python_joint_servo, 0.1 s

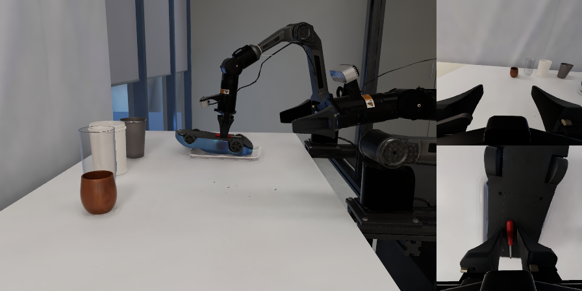R joints 21 107 -71 -1 53 15, 350 -187 74, 10 0 -99, 6 -100 1, 29. L joints 6 1 -1 1 13 -3, 184 316 205, 98 12 -15, 12 -99 -1, 100. Camera 273 1023 321, 8 -97 -23, -100 -8 0
right.servo_j([0.369, 1.872, -1.235, -0.014, 0.928, 0.262])
right.gripper.move(0.029)
left.servo_j([0.101, 0.009, -0.021, 0.026, 0.235, -0.053])
left.gripper.move(0.100)

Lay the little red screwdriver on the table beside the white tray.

right.gripper.move(0.002)
